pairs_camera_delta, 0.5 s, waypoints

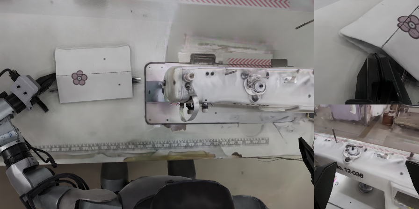R 315 56 498, -40 -89 22, 91 -37 17, 82. L -279 -74 705, 61 -61 51, 66 74 10, 0. Camera 752, 15 0 -99

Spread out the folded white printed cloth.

L: position x=+7 y=-9 z=+4 rotation rx=+0.0 ry=+0.1 rz=+0.1
